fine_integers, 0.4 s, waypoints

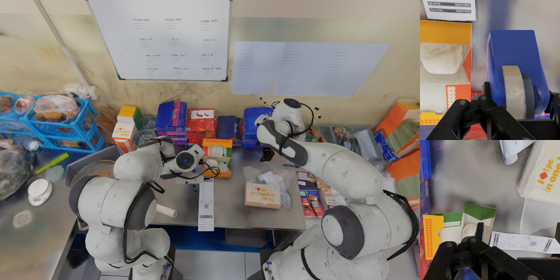R 457 -189 266, -4 19 -98, -99 -17 0, 86. L 466 159 136, 47 4 -88, -6 100 2, 58. Camera -141 23 1230, 57 3 -82, 4 -100 -1
45701,-18878,26619,-23004,19393,2332,8552,46620,15928,13588,-684,26544,407,5778

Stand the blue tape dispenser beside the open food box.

45687,-18857,26604,-22996,19383,2345,8578,47606,15656,8444,-877,26955,205,1688
